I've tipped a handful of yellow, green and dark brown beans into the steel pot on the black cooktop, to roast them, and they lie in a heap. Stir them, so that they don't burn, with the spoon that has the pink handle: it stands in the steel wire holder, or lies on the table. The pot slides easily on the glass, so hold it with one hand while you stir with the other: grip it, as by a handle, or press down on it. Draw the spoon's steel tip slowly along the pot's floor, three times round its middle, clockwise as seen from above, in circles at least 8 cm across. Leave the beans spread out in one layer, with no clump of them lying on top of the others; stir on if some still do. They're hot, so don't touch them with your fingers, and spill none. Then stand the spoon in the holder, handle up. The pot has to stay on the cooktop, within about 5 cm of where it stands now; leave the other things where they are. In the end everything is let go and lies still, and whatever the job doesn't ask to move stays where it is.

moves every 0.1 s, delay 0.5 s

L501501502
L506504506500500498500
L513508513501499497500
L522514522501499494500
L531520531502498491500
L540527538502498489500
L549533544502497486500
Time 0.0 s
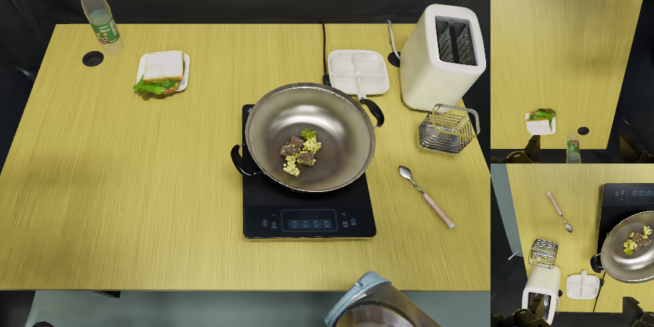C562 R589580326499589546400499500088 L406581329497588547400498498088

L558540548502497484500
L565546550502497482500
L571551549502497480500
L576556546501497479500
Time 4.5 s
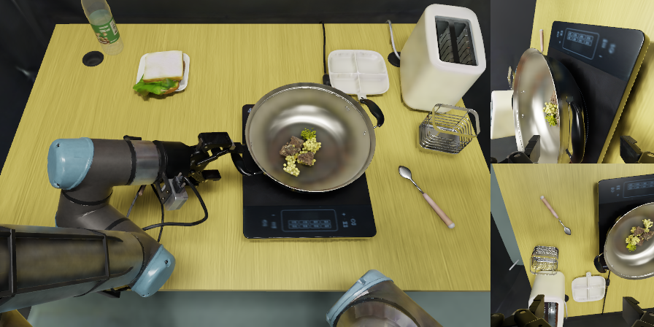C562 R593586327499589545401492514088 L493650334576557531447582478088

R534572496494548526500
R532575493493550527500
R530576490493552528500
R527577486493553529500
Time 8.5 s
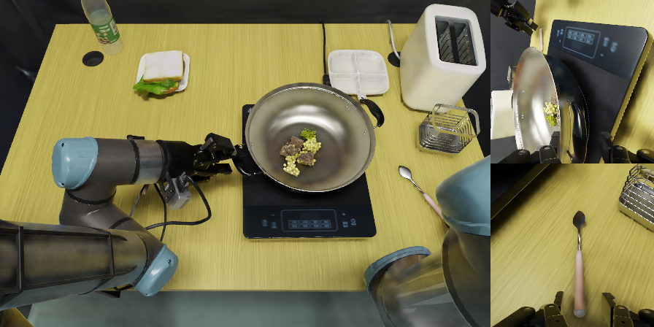C562 R613675312478589540588500548047 L494651335576557531447582478047

R498506502 L503502501
R498506502 L502502501
R498505502 L502502501
R498505502 L502502501
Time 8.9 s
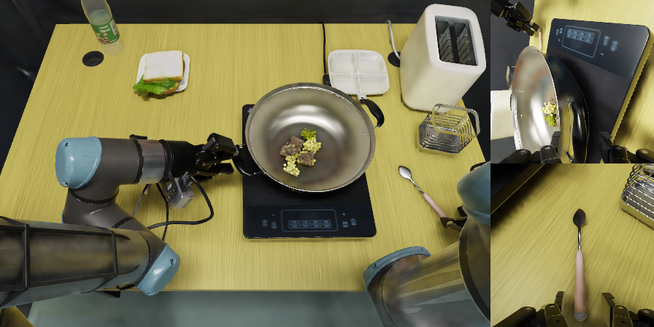C562 R613678312479589540588500548046 L495652335575558531447582478047

R498505501 L502502501
R498505501 L502502501
R498504501 L502502501
R498504501
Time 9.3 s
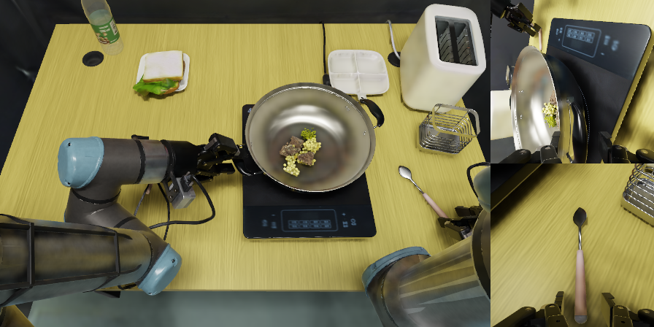C562 R612679313479589540588500548046 L496652335575558531447582478047

R499504501
R499504501
R499504502 L501501500
R498504502
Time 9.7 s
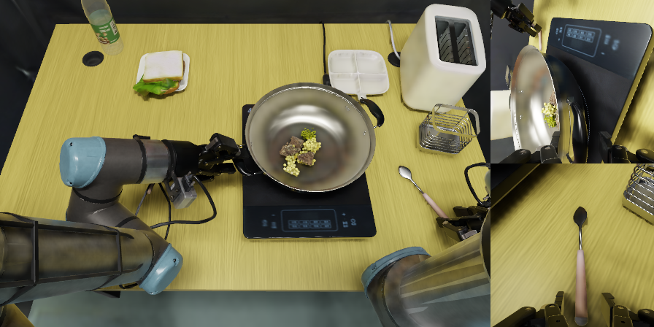C562 R612680313479589540588500548046 L496652336575558531447582478047

R498503501
R499502501
R499502500500500501460 L501500500500500500460
R499502500500500501460 L501500501500500500460
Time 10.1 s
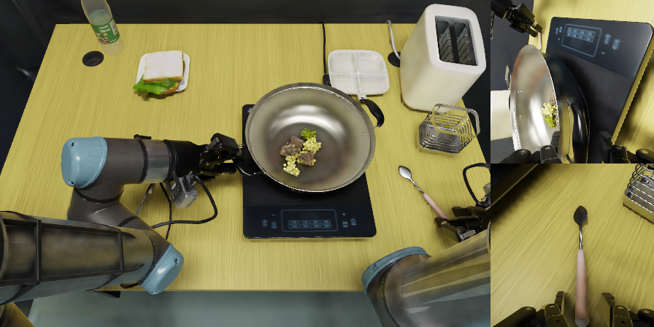C562 R612681313479589540588500548046 L496653336575558531447582478047

R499501500500500500460 L500500501500500500460
hold
R500500500500500500467 L500500500500500500468
R500500500500500500483 L500500500500500500482
